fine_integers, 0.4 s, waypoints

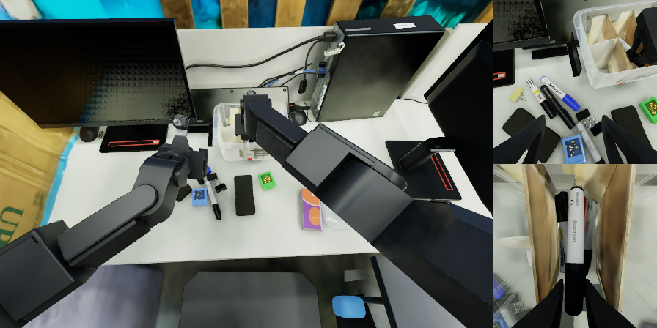R 643 9 95, 19 3 -98, 7 -100 -2, 23. L 527 162 172, 71 -9 -70, -14 -99 -1, 59. Base. Camera 220 22 653, 50 0 -86, 1 -100 0
64303,896,9515,-31001,-994,-2940,2294,52709,16232,17160,28465,-2010,11940,5862,0,0,0

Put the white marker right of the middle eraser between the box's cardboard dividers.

64440,617,8324,-31354,-1035,-2044,2013,52726,16208,17178,28462,-2007,11963,6005,0,0,-1
